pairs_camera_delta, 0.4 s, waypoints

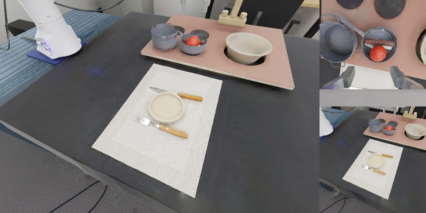R 125 -355 474, 1 59 81, 98 14 -11, 66. Camera 389, -2 -58 -81

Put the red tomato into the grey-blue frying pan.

position x=-5 y=-3 z=-1 rotation rx=+0.0 ry=-0.1 rz=-0.7 grip=+1
